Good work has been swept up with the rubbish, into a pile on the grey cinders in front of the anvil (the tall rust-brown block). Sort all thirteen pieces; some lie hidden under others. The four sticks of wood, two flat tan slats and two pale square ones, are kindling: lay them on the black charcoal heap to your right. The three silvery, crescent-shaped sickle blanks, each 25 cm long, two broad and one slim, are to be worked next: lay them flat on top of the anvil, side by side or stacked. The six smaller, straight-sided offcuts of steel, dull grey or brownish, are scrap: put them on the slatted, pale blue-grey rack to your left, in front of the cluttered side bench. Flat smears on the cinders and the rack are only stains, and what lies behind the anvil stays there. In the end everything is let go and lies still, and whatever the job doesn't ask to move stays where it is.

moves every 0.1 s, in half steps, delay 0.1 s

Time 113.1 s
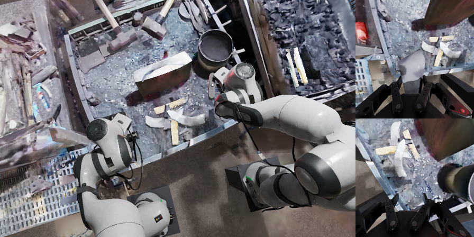C579 R563772331492600502507499600076e606628252 L449748271503600499594497533066e488628173

R423564458498506506500 L349470361500444508490
R423564456498506506500 L355480357500444508490
R423564454498504504500 L359490351498444508490e564524493
R423562454496504504500 L363496349498444508490e552514513
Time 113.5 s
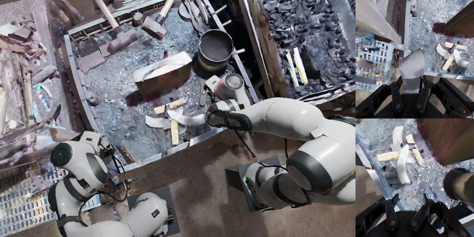C579 R553780325490599502509499600076e601630256 L427744253503600500582497557066e495632167

R423562456496504504500 L361500353496444506490
R425562458496504506500 L357502359496446506490
R431562462496504506500 L347506371496448506490
R433562465496506504500 L335512386496448504490
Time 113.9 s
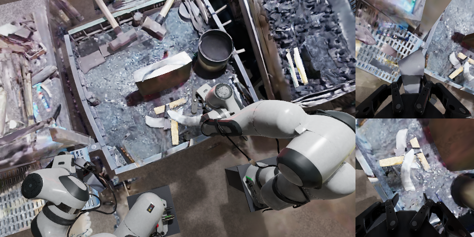C579 R543787317488599502510499600076e596633259 L408744233502600502562497578066e499632171

R437562469496506504500 L322518398494448502490
R437562473498506504500 L310526406492448500490
R442562479498504504500 L302532410490446500490
R446564483496504504500 L300536412488444498490
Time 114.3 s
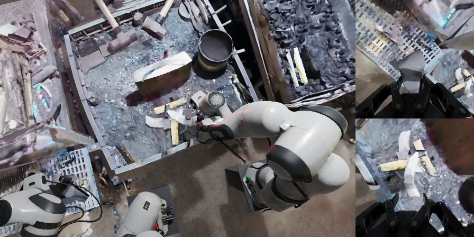C579 R536793312487599503511499599076e590636263 L386745219500600505541496591066e488627180

R452562489496504504500 L300536414488444498490
R456560493496504504500 L302536416490444498490
R460558495 L306532420492444498490
R464554495 L310532422496442500490
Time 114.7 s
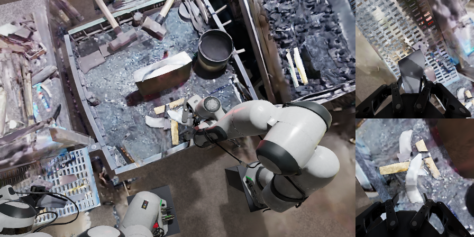C579 R532800310486599503512499599076e585640267 L360749208500600502516498599066e463625190

R468550497 L322528426496446500490
R472546499 L332528428496448500490
R474542501 L357534435496452498490
R476540503 L375540441496456496490
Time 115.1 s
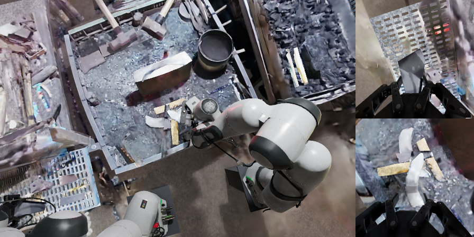C579 R530805309486599503512499599076e582644270 L335753199499600501492499600066e442630196

R478536502 L409548452496466496490
R478534502 L433554461496476496490
R480532500 L459552473498484498490
R480530500 L478546478498488498490
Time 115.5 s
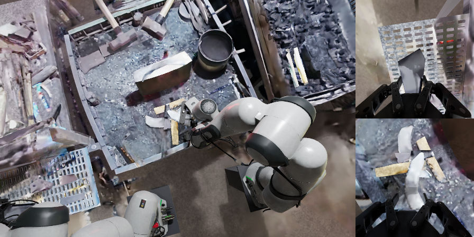C579 R529808309485599503512499599076e580646272 L322760194500600500479500598066e428637199

R482530500 L486534480498490500490
R482528500 L488526482498492502490
R482528500 L488518482498492504490
R484526500 L488514482498492504490
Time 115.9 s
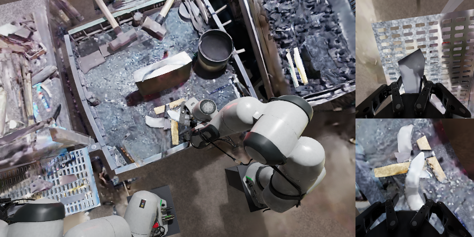C579 R529809309485599503512499599076e580648273 L321766193502600500478500598066e424640201

R484524502 L490510484500492504490
R484522502 L490506484500492502490
R484520502 L492504484500492502490
R484518502 L492502482498494502490
